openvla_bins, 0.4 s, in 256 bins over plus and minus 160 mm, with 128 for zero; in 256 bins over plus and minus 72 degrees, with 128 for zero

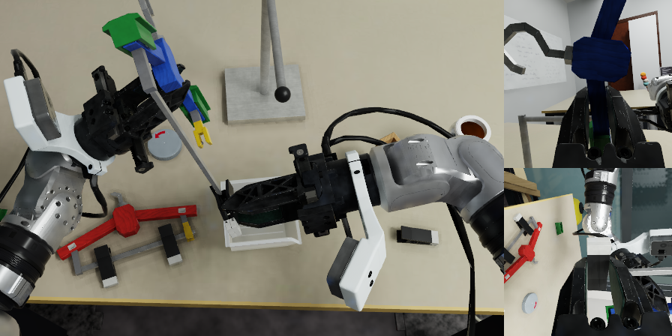R -14 40 483, -96 23 15, -25 -53 -81, 17. L -70 -80 470, 80 -46 -38, 32 86 -39, 15. Camera 670, 0 -46 -89

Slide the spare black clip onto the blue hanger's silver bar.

128 128 127 127 129 130 0 129 129 129 128 128 128 0
